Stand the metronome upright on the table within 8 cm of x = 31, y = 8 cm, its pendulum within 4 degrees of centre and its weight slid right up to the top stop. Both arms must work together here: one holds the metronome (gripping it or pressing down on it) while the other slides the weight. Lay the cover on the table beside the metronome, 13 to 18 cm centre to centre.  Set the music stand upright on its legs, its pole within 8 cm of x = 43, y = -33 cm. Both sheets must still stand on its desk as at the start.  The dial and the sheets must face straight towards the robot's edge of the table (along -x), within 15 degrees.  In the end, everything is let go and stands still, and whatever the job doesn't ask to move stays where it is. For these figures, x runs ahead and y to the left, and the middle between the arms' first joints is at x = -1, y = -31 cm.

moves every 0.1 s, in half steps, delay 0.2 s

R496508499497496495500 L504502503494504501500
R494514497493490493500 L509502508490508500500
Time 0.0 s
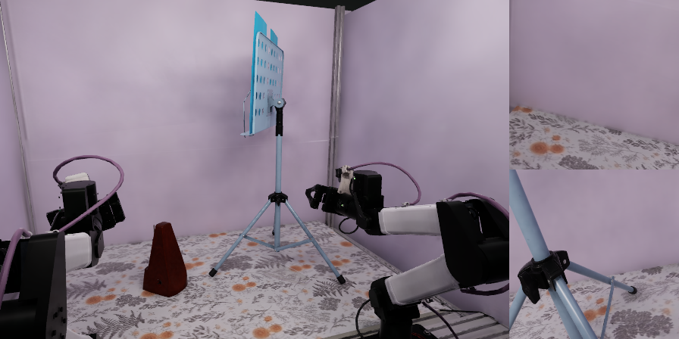C511 R551564481460503592589527538094 L402559438457501590588478542094

R485530494484480483500 L520502517475516502500
R477542490478470474500 L530494525467524503500
R462556484470456461495 L541488535452532509500
R453558478467446450495 L550500540440540511500
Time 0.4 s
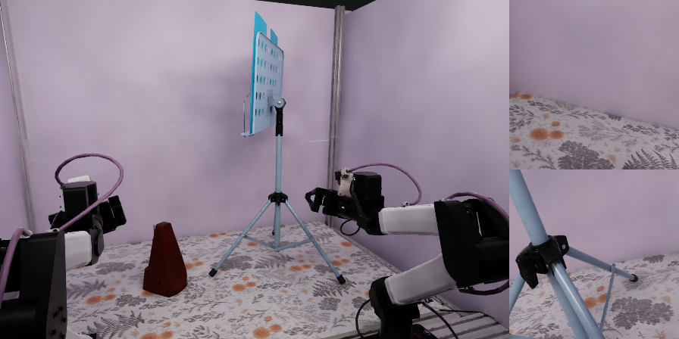C511 R550569481457510590588526539094 L403562439460508591589480541094

R446566471465438442491 L558518542425544514500
R445580465464434435494 L566530541419546515500
R447588461464436432490 L570536533418550519500
R448592457467436428493 L565540523422552522500
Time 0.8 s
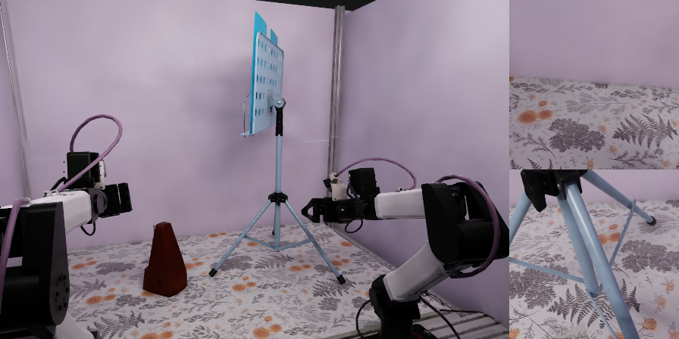C511 R546579480445537575583516553086 L408558446473530591595493530094

R449588453471438427490 L555532511431558523500
R458580461479444426493 L550526506439564525500
R473568469487454431490 L548522504448572524500
R481558477492462438493 L547518499454580521500
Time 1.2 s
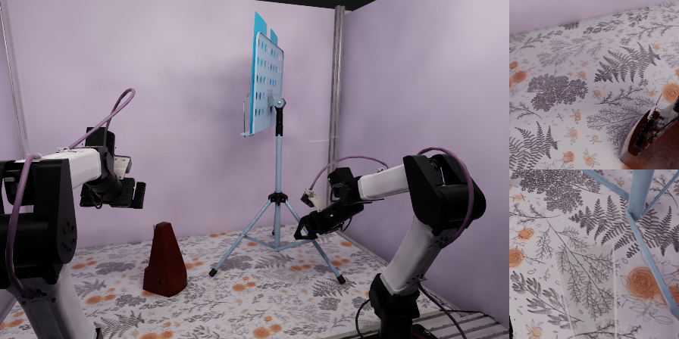C511 R538595475444569546567505574074 L416562453489560579599509507094

R494538487497474453491 L545514497462584522500
R497520493502482464495 L543510497466586523500
R500502500503490478500 L539508496470586526500
R499490504504492486500 L535506495472586526500
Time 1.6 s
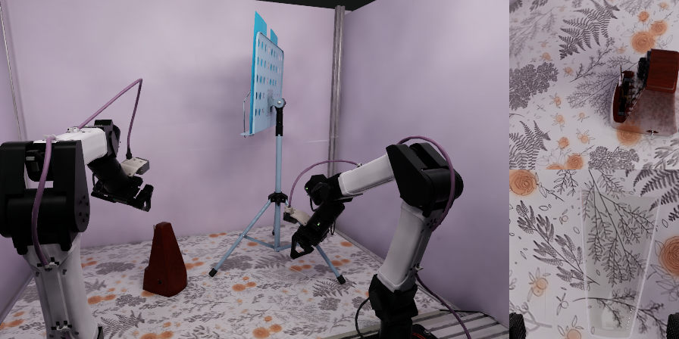C511 R534606471459586531551494586062 L421564456506576565594517471094

R497484508505494493500 L535506494475584528500
R495484507505496497500 L540508492477586529500
R493484505504496499500 L540508490481586531500
R493484505 L544506493483586532500
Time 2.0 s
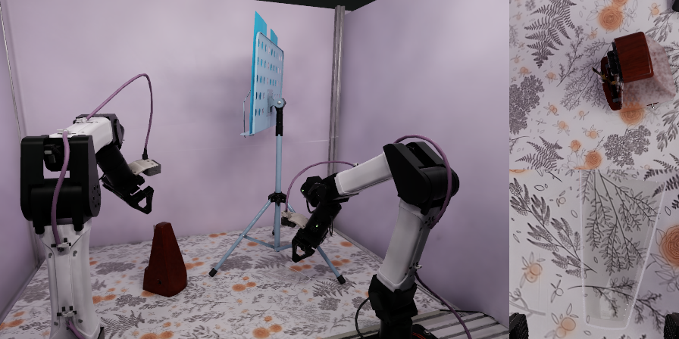C511 R535607470464588530549491587061 L424565460516585550574523437094

R493486503 L540508490486584534500
R496490501 L534506491490582537500
R498496500 L528508490494578539500
L523506494498576538500
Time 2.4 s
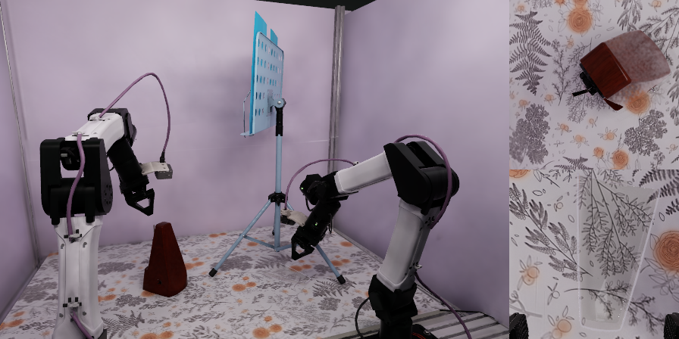C511 R535605471464588531548489587061 L429566463519590538541528413094

L519506495499568534500
L515504496501560531500
L511502496500546522500
L507502493499536518500
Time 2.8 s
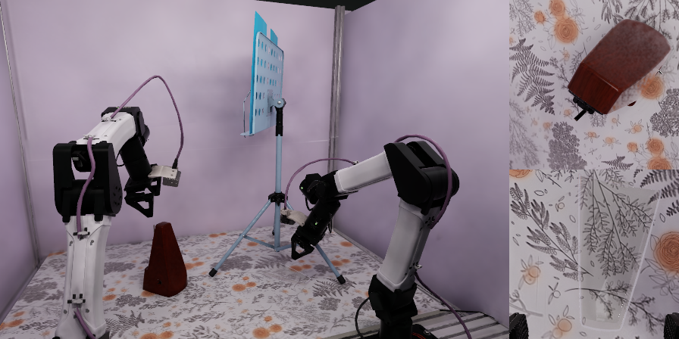C511 R535605471464588531547489587061 L432567464516593533508532406094

L505498493500524512500
L504500490499516508500
L504500490497510504500
L504500490498508502500
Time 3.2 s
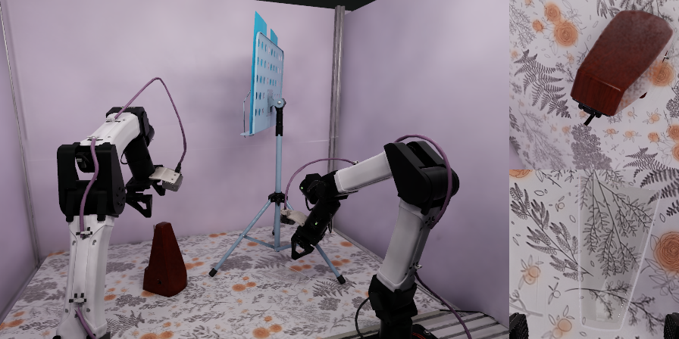C511 R535605471464588531547489587061 L433567465514594532488534407094

L506500491496506501500
L506500491496504501500
L506500491
L503498492
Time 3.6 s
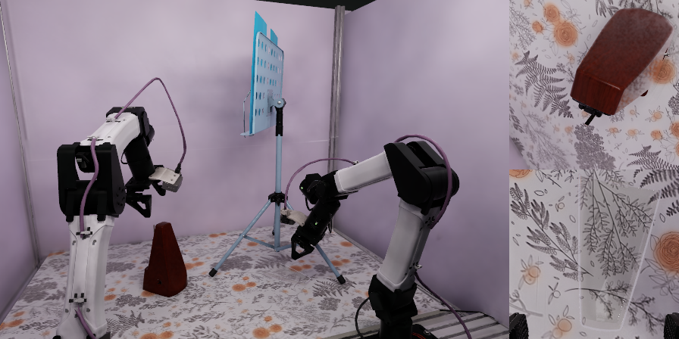C511 R535605471464588531547489587061 L433567465513594532485534407094

L501498496
hold
hold
hold
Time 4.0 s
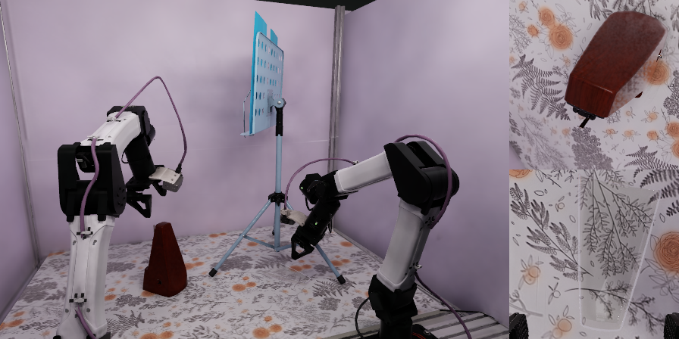C511 R535605471464588531547489587061 L434567463514594531484533407094

hold
hold
hold
hold
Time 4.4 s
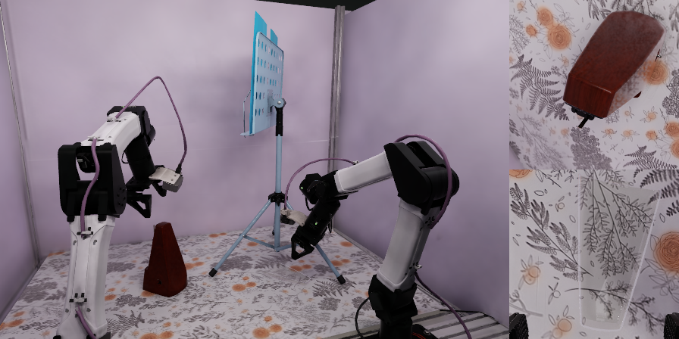C511 R535605471464588530547489588061 L434567463513594530484532407094

R493514503496500499500 L501510506500504500500
R487528506492500497500 L502518511498506500500
R474562512485500495486 L505542521494514501495
R463588518479502495486 L507564530489522502495
R458598524479502495474 L510580538488526502490
R457594528482504497482 L513584543489530502493
R463572527492504501486 L514572537492526501490
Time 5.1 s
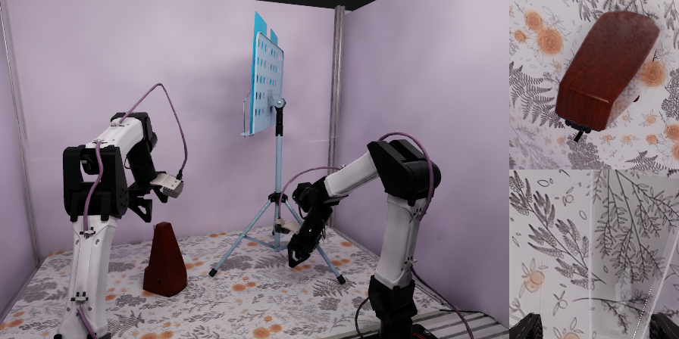C511 R532615472468592521545496589044 L434574465514596524478527406088

R470554524499504504500 L513560530494524499494
R477534517503504507500 L511546522496516499500
R484524514503504505500 L508538515496510497500
R491516507 L509528509496506497500
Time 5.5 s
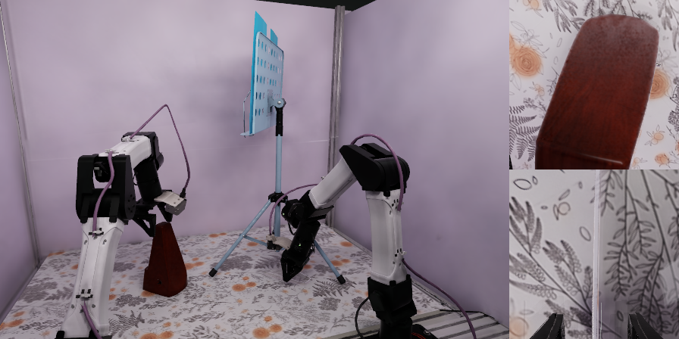C511 R527628474471595514546501589027 L435587469514598514467518407078

R496514499 L507524505
R499510496 L507518505
R499508496 L508512503
R501510494 L508512499
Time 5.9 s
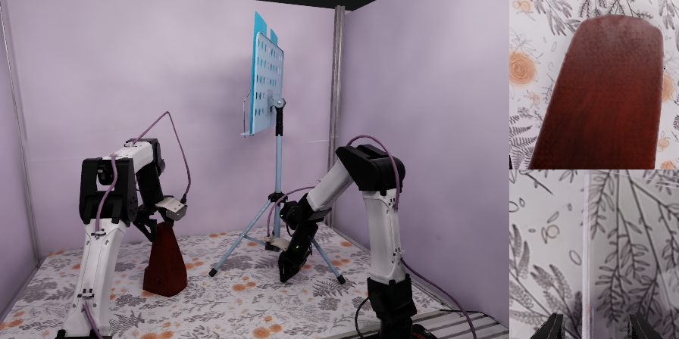C511 R526629476469594516546500589027 L435591471515598511465516408078

R501510494 L508512499
R501510494 L509512497
R503510492 L507510497
R503510492 L507510497
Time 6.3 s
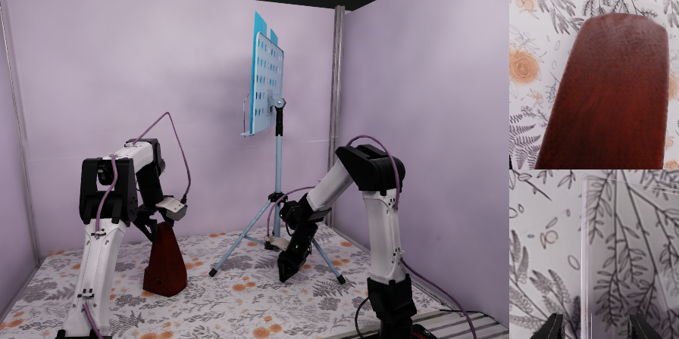C511 R525629476469594517547500588027 L435591471515598512465517408078

R506508491 L506504499
R505506493 L504500501
R503504492 L504496501
R503504494 L504496501
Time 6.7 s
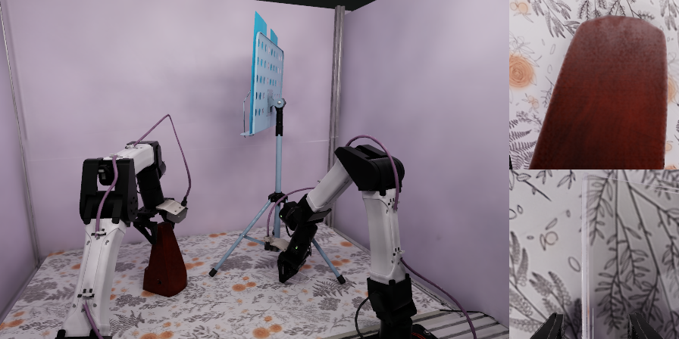C511 R525630476469594517547500588027 L435593471515598511464515408078

R503504494
R503504494
R503504494
R503504494
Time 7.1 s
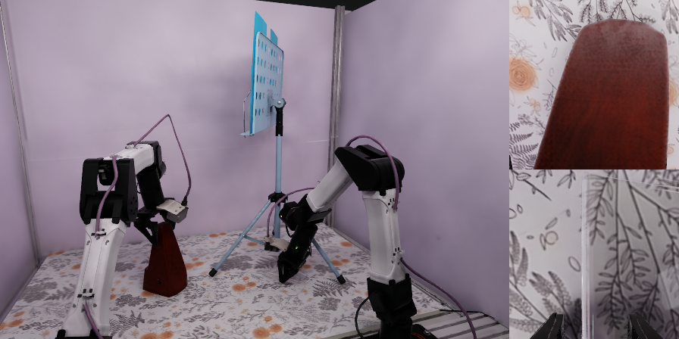C511 R525630476469594517547500588027 L436593471516598511464516408078

R503504494
R503504494
R503504494
R503504494
R503504494
R503504494
R503504494
R503504494
R503504494
R503504494
R503504494
R503504494
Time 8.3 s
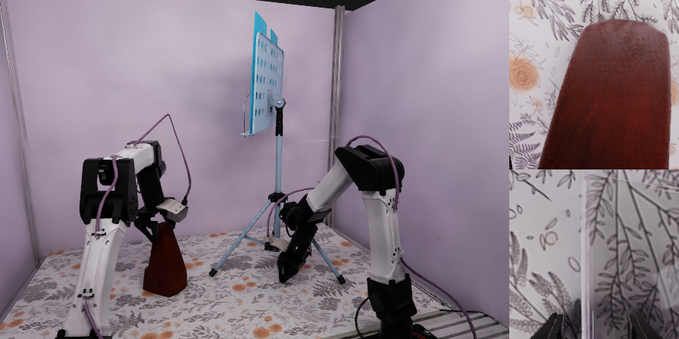C511 R525630476469594517547500588027 L436592471516598511464517408078

R503504494498500500491 L500500500500500500491
R503504494498500500491 L500500500500500500491
R505504493496500499485 L498500500500500500482
R506504491496500499487 L498500500500500500482
R505502493496500497489 L500500500500500500482
R507506493496500497495 L500500500500500500482
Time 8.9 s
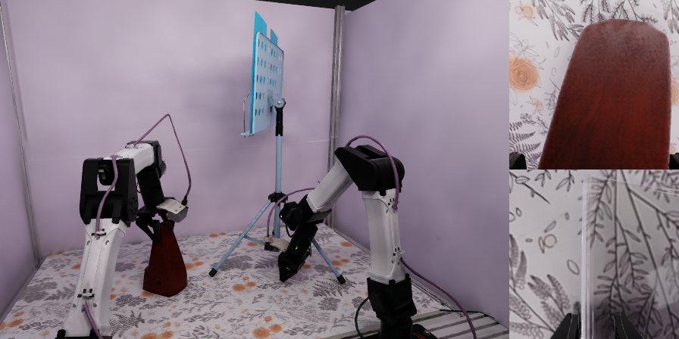C511 R525630476468593517547500588010 L436592471516598511464516408060

R509506493 L500500502500500500482
R509506493 L500500502500500500491
R509506493 L500500502500500500491
R509506493 L500500500500500500491
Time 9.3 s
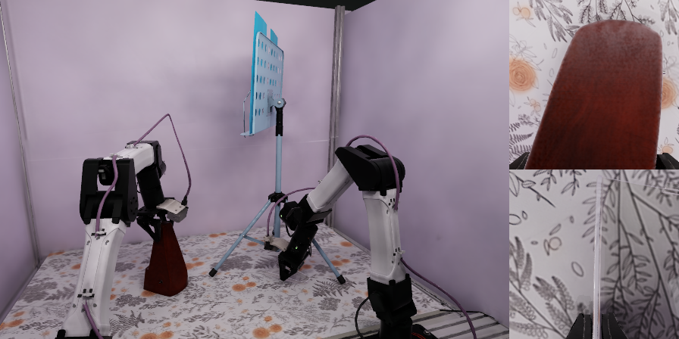C511 R524629476467593517547500588003 L436592471516598511464516408053

R509506493
R498492489 L499494494
R484478485 L498486488
R474466484 L499478480
R465452480 L498468473
R474458488 L499462469
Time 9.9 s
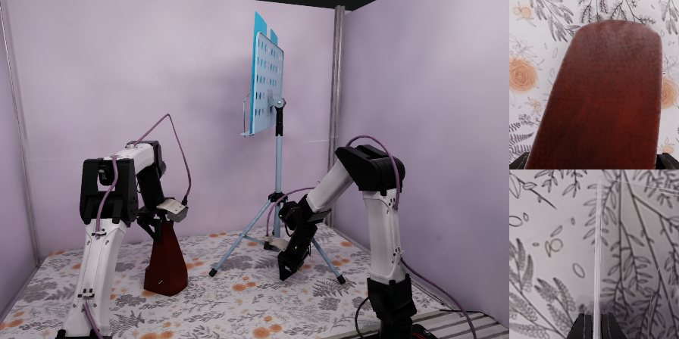C511 R523629476468593517547500588003 L436592471516598511464516408053

R486460502 L497456465
R494462515 L497456465
R495464517506504501499 L497456465
R495464517506502501499 L499456467
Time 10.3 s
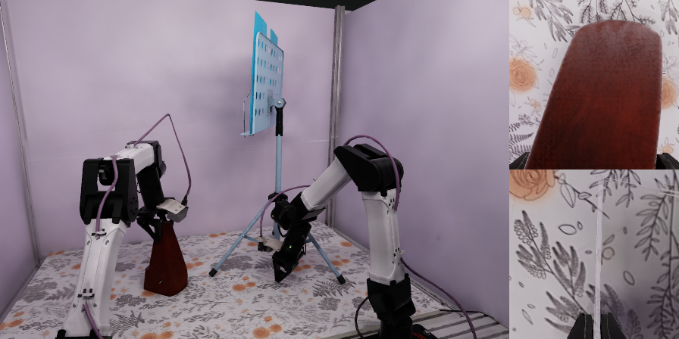C511 R520628471470594513546503589003 L436592471516598510464516408053

R495464519508502501499 L498458471
R493466519508502503499 L498458473
R491472519509502506499 L498460477
R494480515507500505499 L498468488
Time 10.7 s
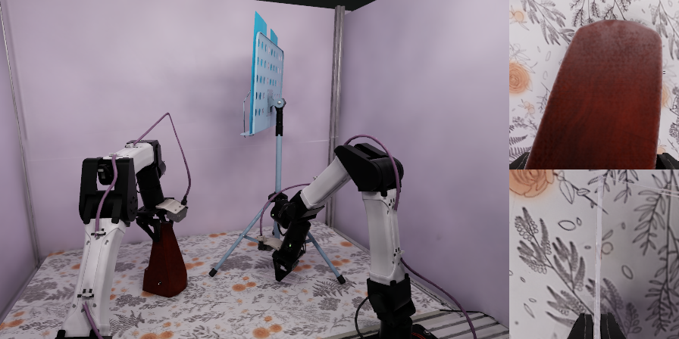C511 R521626472471595512547503588002 L436591469516598509464514408053

R496492510 L499484496
R497498506
R497500506 L499510504
R497500506 L499510506
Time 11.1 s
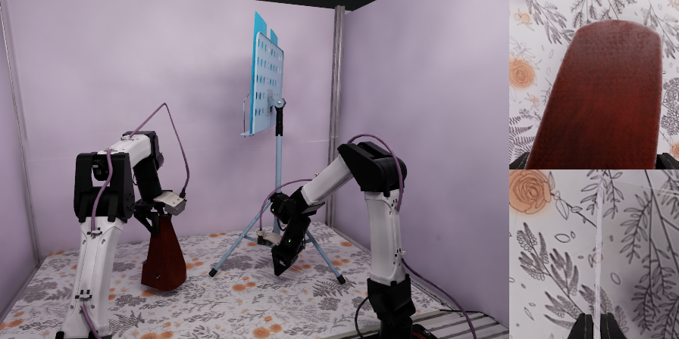C511 R520624473470594515547501588002 L436585466516598512464517408053

R497500506 L499510506
R497500506 L499510504
R497500506 L501510506
R497500504 L501510504
L499510504
L499510504
L500510502
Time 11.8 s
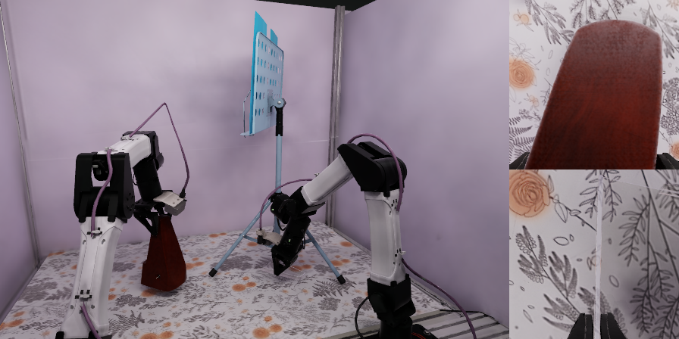C511 R520623473469594515547501588002 L436585466516598512464517408053

L500508500
L500506500
hold
hold
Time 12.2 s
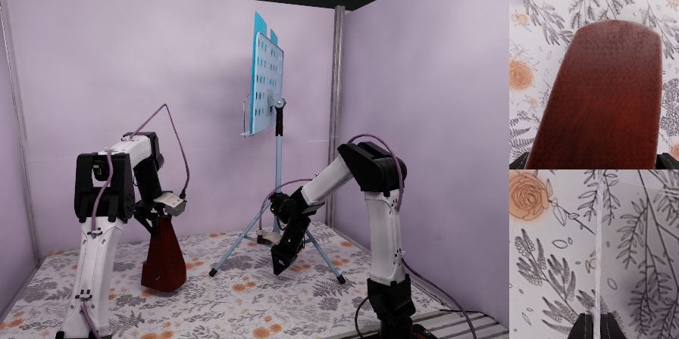C511 R519623474469594516547501588002 L436586466516598511464516408053

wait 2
L498500500500494500490
L494500497500490500490
L489500492500476500490
L485494492502466500490
L475484490506448501490
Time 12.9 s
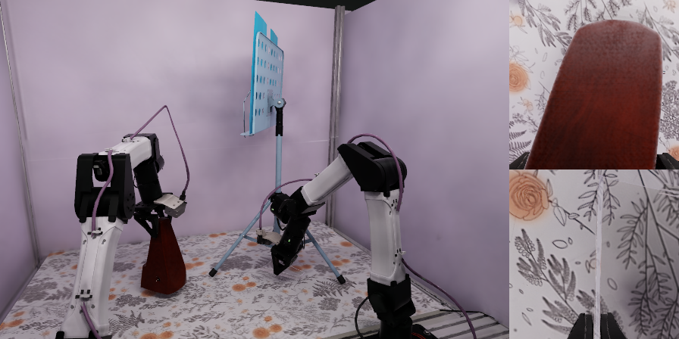C511 R519623474469594516547501588002 L436588465516598509465514408053

L466464486512436504490
R508502491 L454460483511424506490
R513502484 L448460482511418506490
R528502462 L446460483513414506490
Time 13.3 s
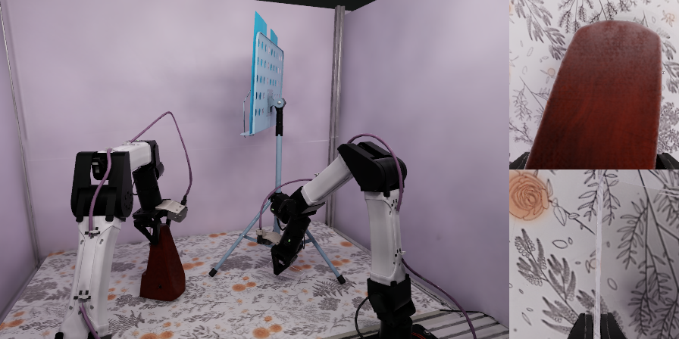C511 R519623474469594516547501588002 L436592464516598508479512403053

R542502440 L447462488513414506490
R563500411 L447460488515412506490
R573498396 L447462489515412506490
R564500389 L448464486513412506490
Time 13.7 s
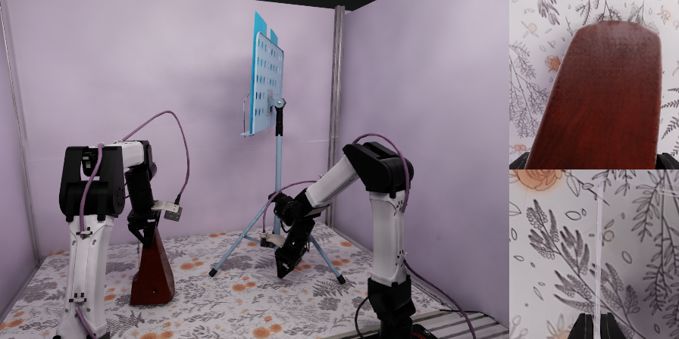C511 R523624468469594516547501589002 L430591458509599510518509402053

R553502387 L446464485513412508490
R516508399494500497499 L446464485513412508490
R488516401491500492499 L446464483515412508490
R444520420489504490499 L444464483515412508490
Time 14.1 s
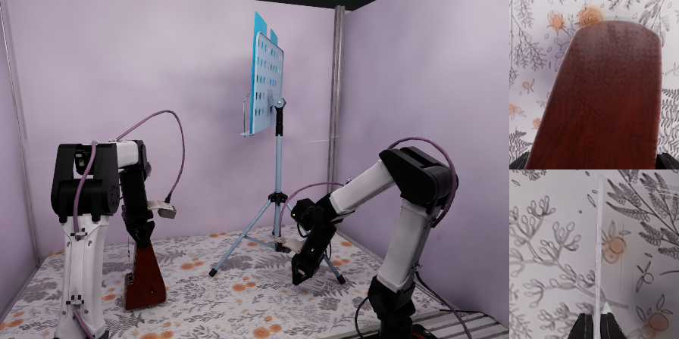C511 R531621454465592519545498589002 L425591455502599511552509415053

R417522434490508488499 L444464481515412508490
R392518454491512491499 L444464483513412510490
R366504477499514496499 L444466481513412510490
R350492490504516501499 L445468477511412510490
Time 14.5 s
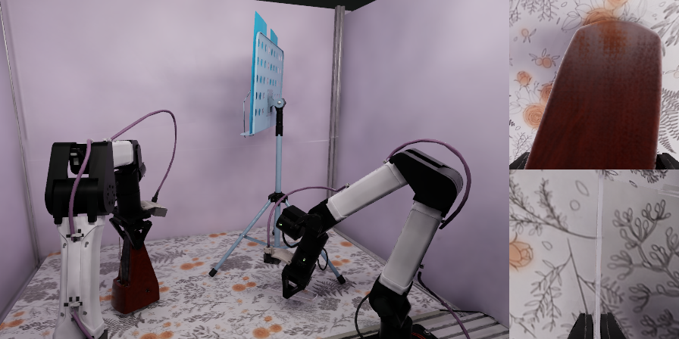C511 R521622440467594512538501592002 L420591452496599511579510440053

R346490489506514503499 L444468471511410510490
R348494486504514501499 L443468467509410509490
R353498483504512501499 L443466463508410511490
R355500481502510498499 L445466463506412511490
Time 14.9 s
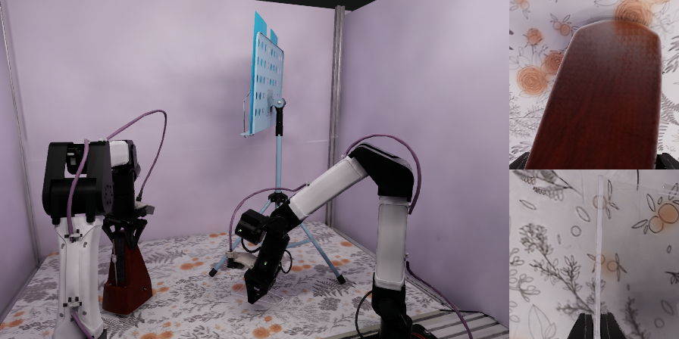C511 R501622436468594511537501593002 L416590450492599509594511468053

R364504476503508494499 L445466463506412511490
R369508473501508492499 L445466463506412511490
R373510472502508490499 L443466463506412513490
R377514470502506488499 L443464465506412513490
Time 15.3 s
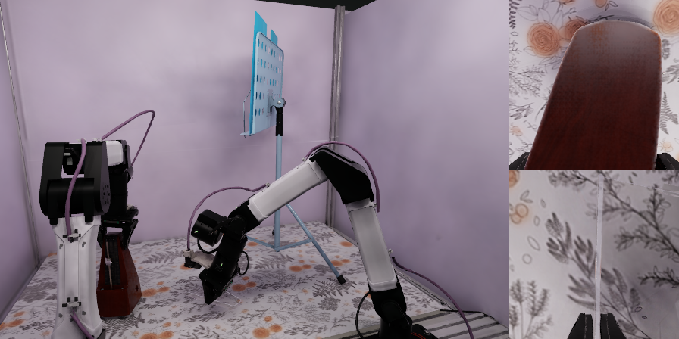C511 R471620433464592512537502593002 L410591446488599503599512510053

R383516469502506486499 L445464467506414515490
R403522472503506484499 L444464471506414515490
R423530476501506484499 L444468471504416515490
R456542481501506482499 L448474473502426512490
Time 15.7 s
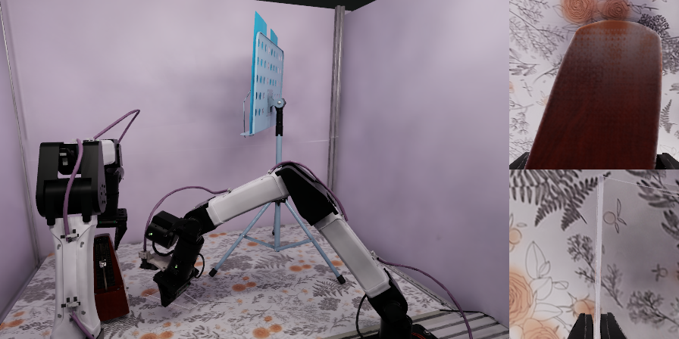C511 R448619429462592512536503593002 L406590442487599498590513542053

R478550484501506482499 L451480474498434512490
R502552488503506482499 L461484478498448512490
R511550492503506484499 L471484479496460510490
R515540492504506488499 L476482484498472510490
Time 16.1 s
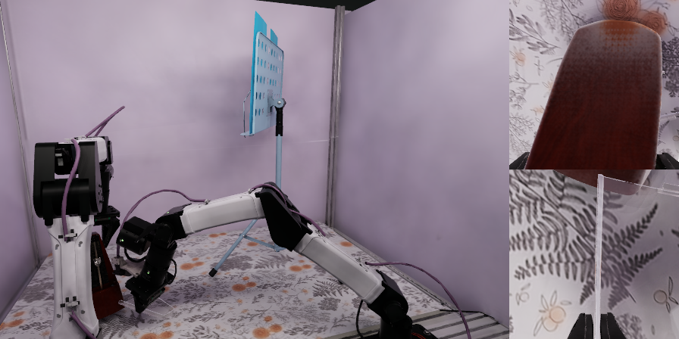C511 R433623426463592511536503593002 L400588440487599494568513572053

R513532494504506490499 L476482486498480510490
R511526496503506492499 L477482490498486510490
R511526496503506492499 L477482492498490510490
R511526496503506492499 L479482493498492510490
